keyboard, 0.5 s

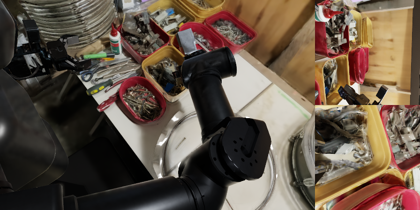R 94 667 454, -19 86 48, 93 0 36, 37. L -232 539 464, 84 24 49, 50 -1 -86, 107. Camera 761, 0 90 43, 100 0 0

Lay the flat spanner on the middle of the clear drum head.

R> a4 f20 w10 i1 L> x1
